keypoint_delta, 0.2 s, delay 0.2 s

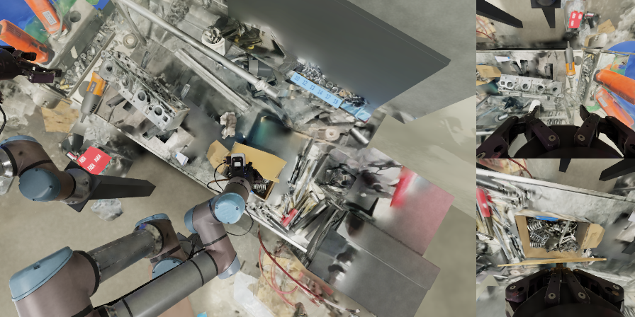R 36 1004 96, 21 85 48, -91 -1 42, 0. L -554 749 366, 28 86 42, -84 1 55, 88. Camera 1170, 0 99 12, 100 0 0

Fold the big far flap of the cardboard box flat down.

R493528481500499499500499499
